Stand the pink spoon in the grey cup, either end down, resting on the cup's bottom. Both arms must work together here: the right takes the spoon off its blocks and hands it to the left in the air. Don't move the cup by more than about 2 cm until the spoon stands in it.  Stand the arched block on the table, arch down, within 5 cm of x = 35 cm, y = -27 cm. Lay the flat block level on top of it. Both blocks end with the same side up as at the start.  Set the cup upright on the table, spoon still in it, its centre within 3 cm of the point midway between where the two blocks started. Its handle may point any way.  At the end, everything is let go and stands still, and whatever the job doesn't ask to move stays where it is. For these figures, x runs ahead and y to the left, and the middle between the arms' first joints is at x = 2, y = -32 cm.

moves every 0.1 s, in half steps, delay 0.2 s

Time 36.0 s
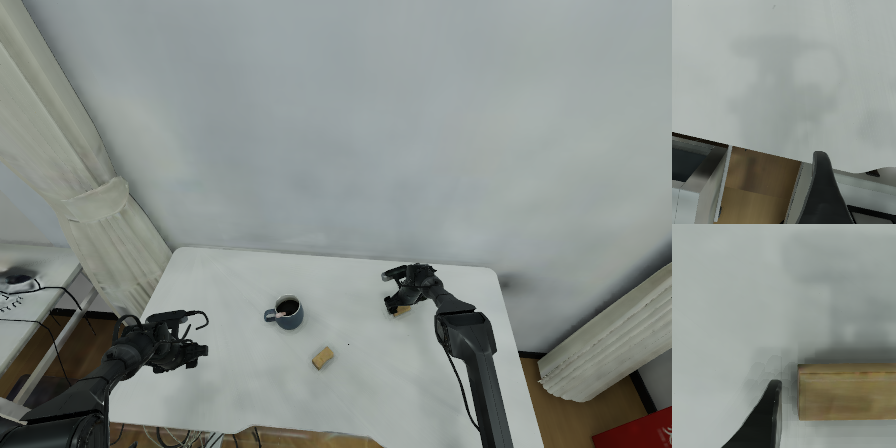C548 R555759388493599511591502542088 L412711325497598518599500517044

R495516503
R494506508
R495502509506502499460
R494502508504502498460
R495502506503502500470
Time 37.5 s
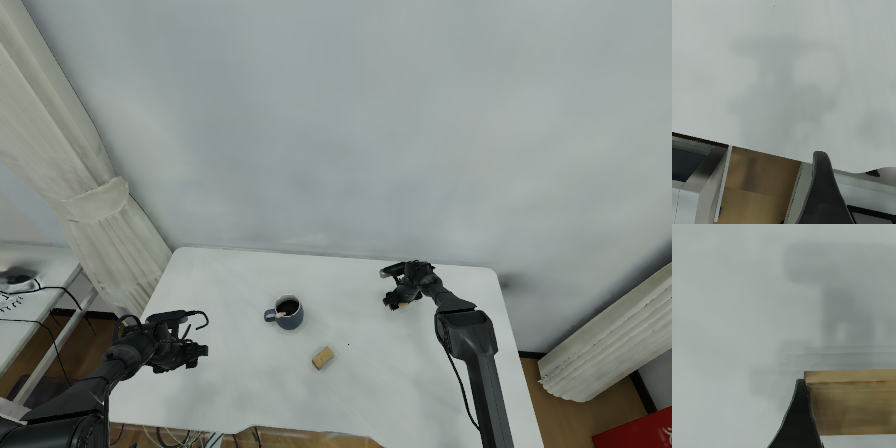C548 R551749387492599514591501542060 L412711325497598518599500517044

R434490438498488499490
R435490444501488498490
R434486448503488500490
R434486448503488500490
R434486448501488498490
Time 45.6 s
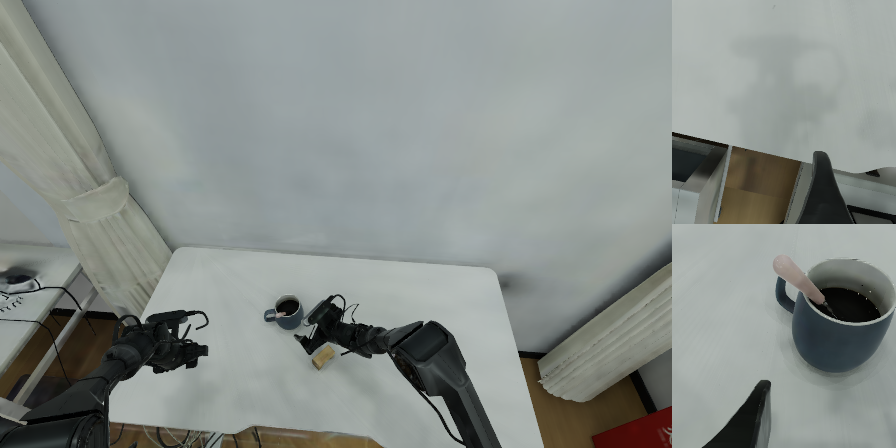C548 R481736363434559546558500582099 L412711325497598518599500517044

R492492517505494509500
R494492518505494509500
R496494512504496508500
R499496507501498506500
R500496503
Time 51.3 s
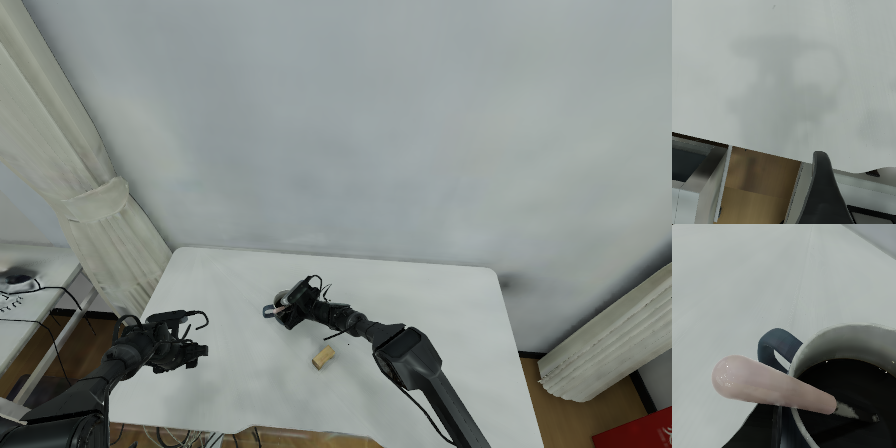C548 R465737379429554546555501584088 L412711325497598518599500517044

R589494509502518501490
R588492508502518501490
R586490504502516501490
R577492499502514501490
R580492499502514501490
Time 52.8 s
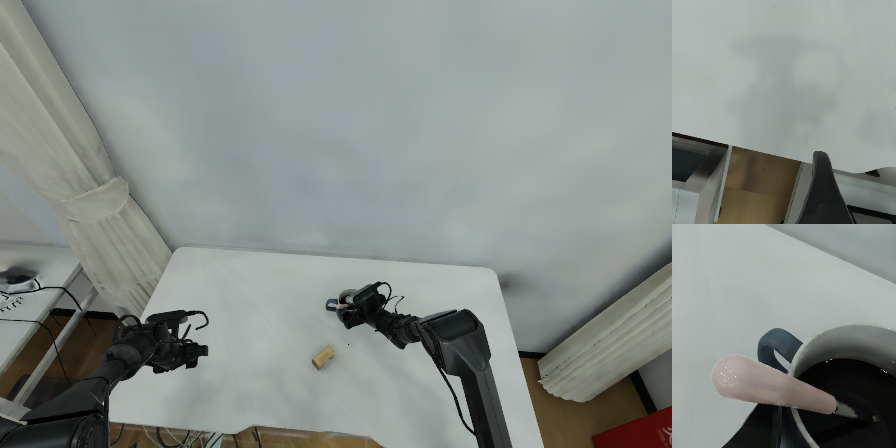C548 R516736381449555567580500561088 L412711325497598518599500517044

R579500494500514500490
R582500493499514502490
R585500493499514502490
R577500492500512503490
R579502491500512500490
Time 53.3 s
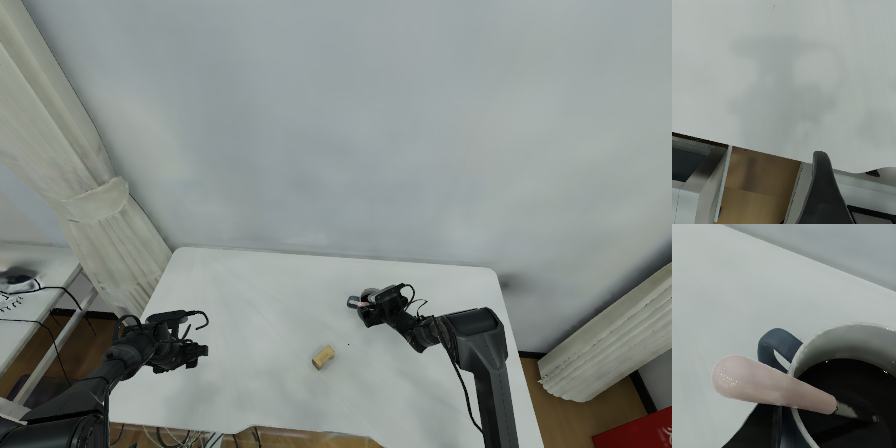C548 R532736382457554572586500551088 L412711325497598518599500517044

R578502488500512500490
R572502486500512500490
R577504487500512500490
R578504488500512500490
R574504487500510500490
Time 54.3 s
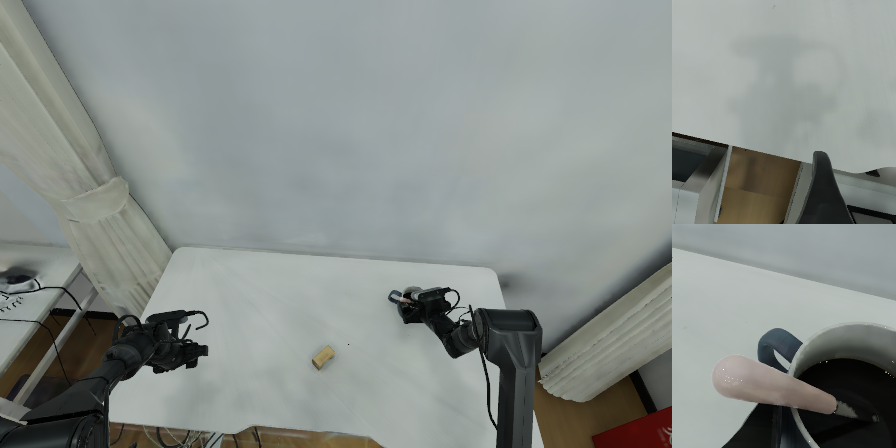C548 R562738382473553580595501532088 L412711325497598518599500517044

R496530489
R495528493
R496528492
R497522490
R496522489
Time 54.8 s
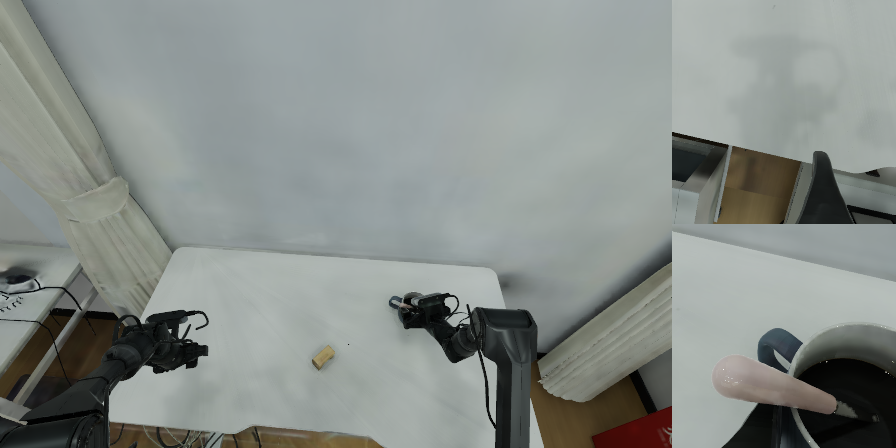C548 R562743382472554580594500533088 L412711325497598518599500517044

R497522490
R497524490
R497518490499498502514
R497514490499498502513
R497514488499498502511
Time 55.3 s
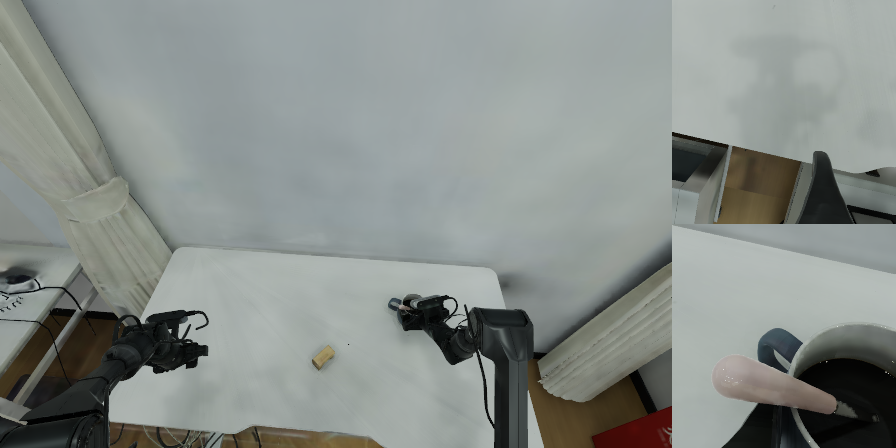C548 R562745382472553580594500533089 L412711325497598518599500517044

R500534474488498499500
R501550463481498498500
R501554463481498498500
R501550463481498498500
R500544467484498498500
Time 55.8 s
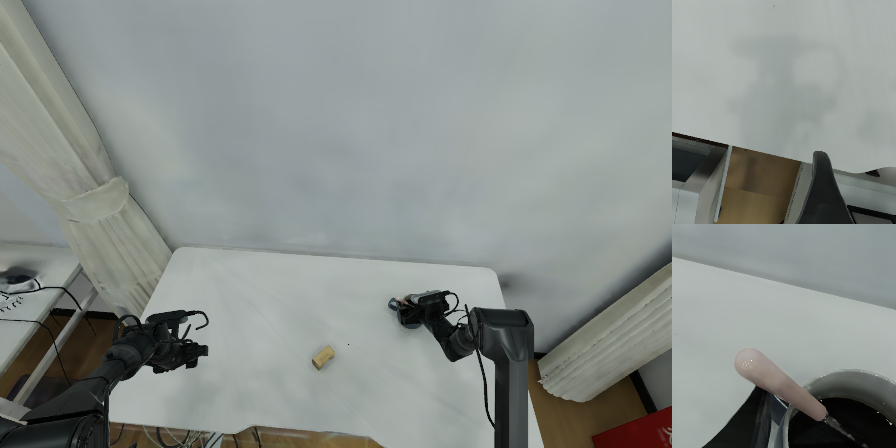C548 R562740385471547584594499533099 L412711325497598518599500517044

R499532476488498499500
R497516488494498498500
R498504496
R497500500
hold
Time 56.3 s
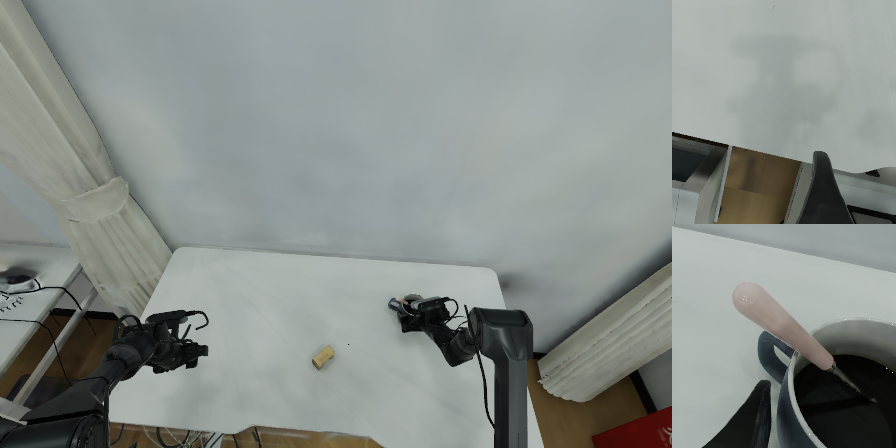C548 R562746381472553580594501533099 L412711325497598518599500517044

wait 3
R504488482
R512476466
R520456442
R529438434503502500500
R532420431494502498500
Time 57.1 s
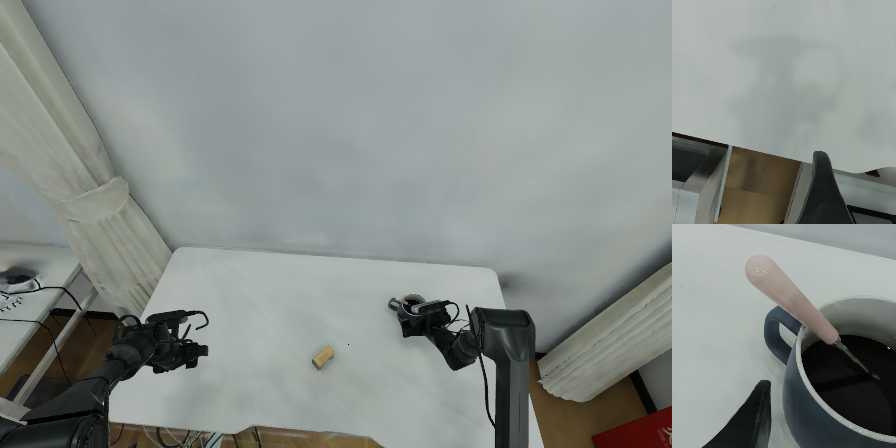C548 R563745375471556578594501534099 L412711325497598518599500517044

R529410431485500493500
R526418441481500492500
R521436448477502494500
R513466467482502496500
R508486483490502500500
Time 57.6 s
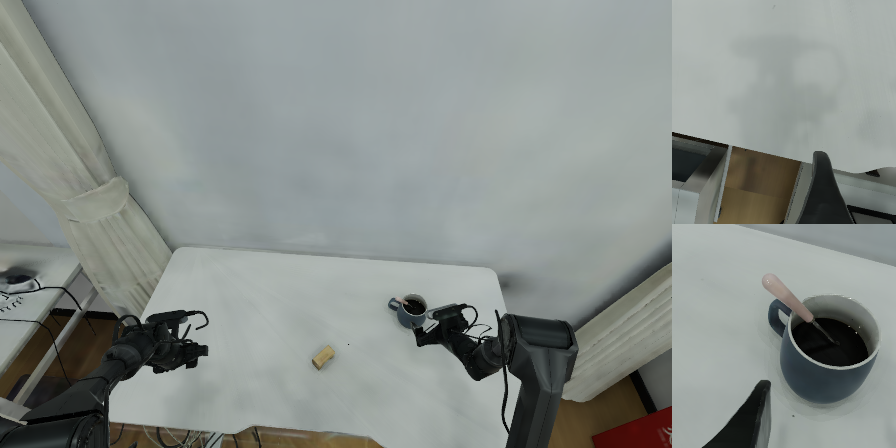C548 R568729362474563573594499535099 L412711325497598518599500517044

R505496494
R505498497
R506496499
R504496501
R504496501
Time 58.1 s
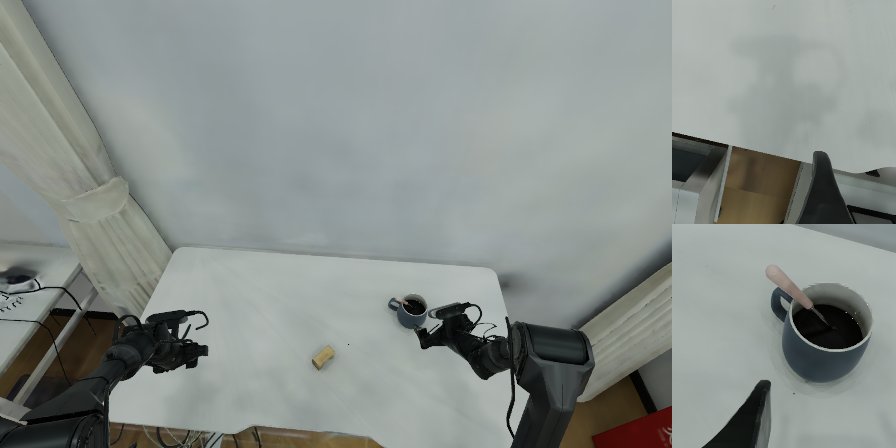C548 R569727360474567570594500535099 L412711325497598518599500517044

hold
hold
hold
hold
hold
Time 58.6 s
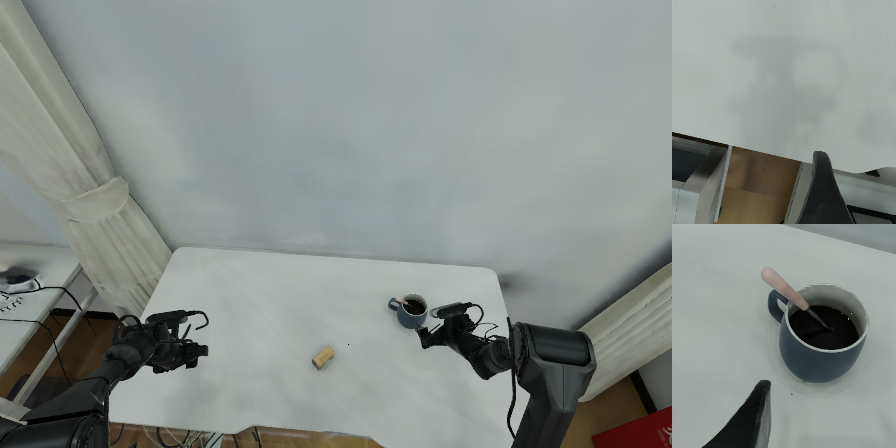C548 R570727360474566570594501534099 L412711325497598518599500517044

hold
hold
hold
hold
hold
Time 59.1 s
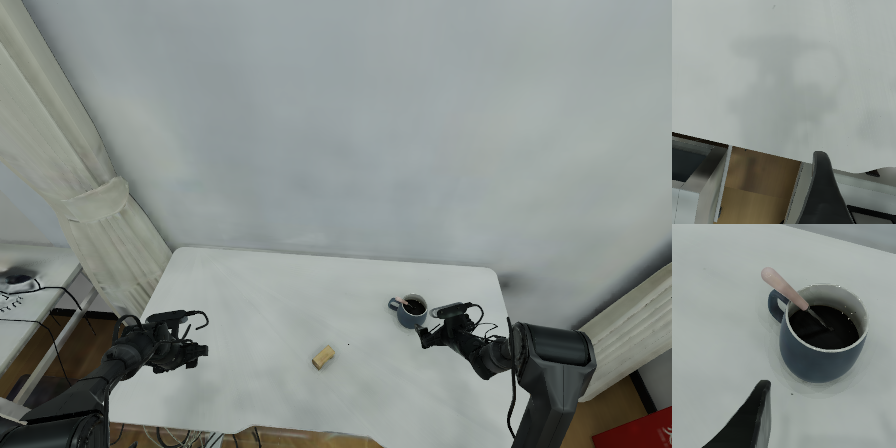C548 R570727360474566570594501534099 L412711325497598518599500517044

hold
hold
hold
hold
hold
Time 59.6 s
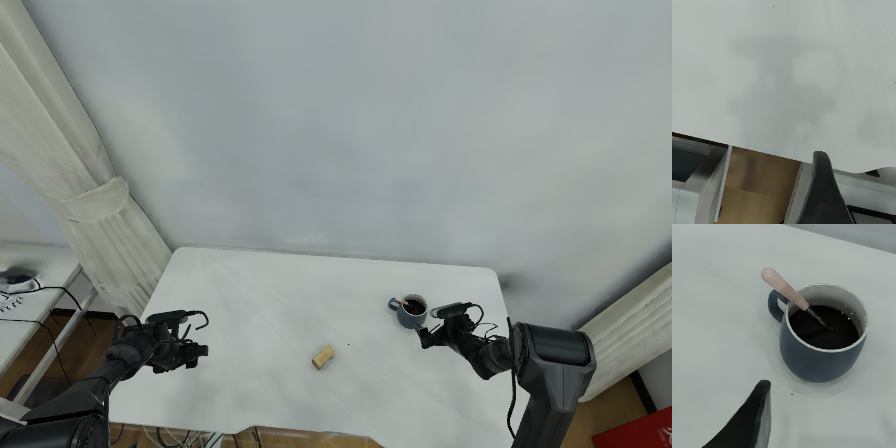C548 R570727360474566570594501534099 L412711325497598518599500517044

done
